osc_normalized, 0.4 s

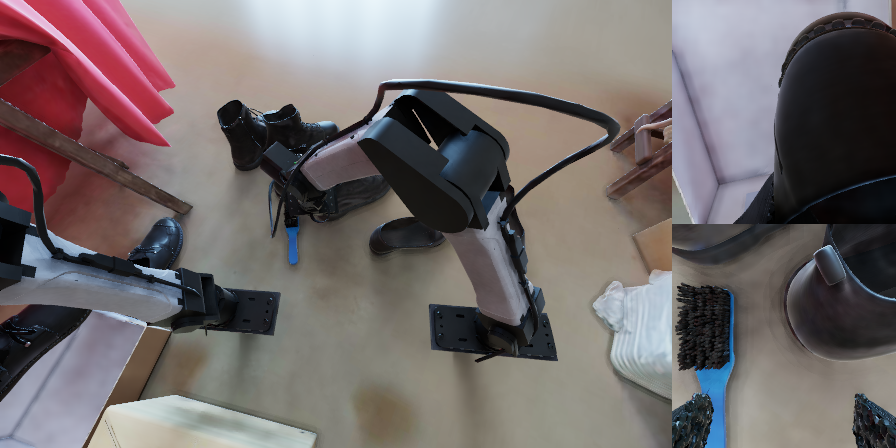R 268 114 108, 31 11 -95, 20 -98 -5, 71. L -148 567 218, -10 17 -98, 37 92 12, 3. Camera -78 -1 719, 44 8 -89, 9 -100 -4

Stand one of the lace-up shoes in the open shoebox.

[-0.026, 0.228, -0.044, 0.006, -0.050, 0.013, -0.54, -0.232, -0.112, 0.002, -0.101, 0.043, 0.105, 1.00]
